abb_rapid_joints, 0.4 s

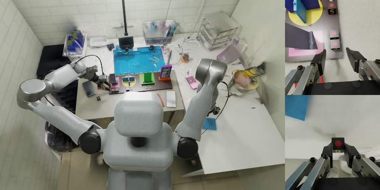R joints -111 -75 4 121 40 -31 3, 355 -569 30, 30 -64 -70, 91 42 0, 24. L joints 115 33 -59 -90 -61 5 54, 479 260 73, 8 -48 -87, -99 -15 0, 41. Camera -187 -14 1140, 50 1 -87, 4 -100 1
T_ROB_R: MoveAbsJ [-111.1,-74.6,4.0,120.6,40.4,-30.6,2.8], vmax, fine, tool0;
T_ROB_R: g_MoveTo 23.8;
T_ROB_L: MoveAbsJ [114.8,33.2,-59.4,-89.8,-60.6,5.3,53.7], vmax, fine, tool0;
T_ROB_L: g_MoveTo 41.4;

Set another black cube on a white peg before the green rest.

T_ROB_R: MoveAbsJ [-98.5,-74.1,12.0,122.3,53.7,-24.2,-5.1], vmax, fine, tool0;
T_ROB_R: g_MoveTo 0.0;
T_ROB_L: g_MoveTo 42.2;
